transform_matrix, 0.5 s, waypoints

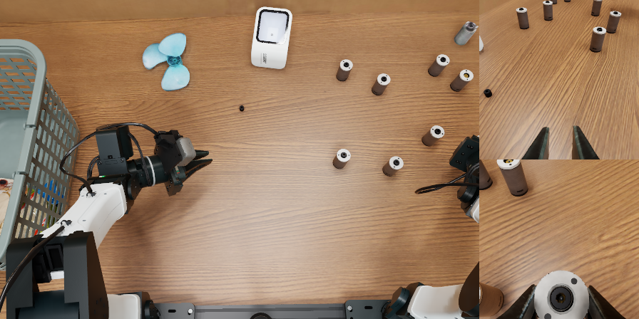R 342 -455 82, 68 -37 -63, -50 -87 -2, 30. L 312 123 126, 33 -87 -36, -93 -37 2, 13. Camera 33 29 902, 33 3 -94, -1 -100 -4
right matrix: 0.542 -0.497 0.678 0.342 -0.328 -0.867 -0.374 -0.455 0.774 -0.020 -0.633 0.082; gripper: 0.030
left matrix: 0.149 -0.930 0.335 0.312 -0.333 -0.366 -0.869 0.123 0.931 0.018 -0.364 0.126; gripper: 0.013

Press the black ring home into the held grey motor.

right matrix: 0.579 -0.523 0.625 0.328 -0.359 -0.852 -0.381 -0.454 0.732 -0.004 -0.681 0.045; gripper: 0.018
left matrix: 0.149 -0.931 0.334 0.312 -0.333 -0.366 -0.869 0.123 0.931 0.018 -0.365 0.126
